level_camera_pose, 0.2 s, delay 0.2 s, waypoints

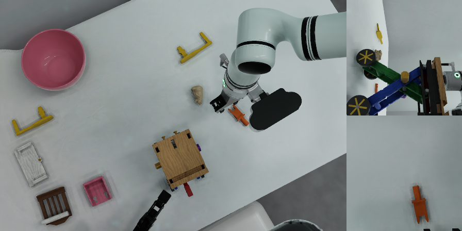R 120 886 240, 0 100 0, -86 0 -51, 29. L -19 822 31, 58 0 81, 1 -100 -1, 41. Camera 949, 0 97 23, 100 0 0
R530721310500600500414500449029 L495706258558500581501400499041

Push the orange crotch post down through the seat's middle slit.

R533723314501600500425501434030
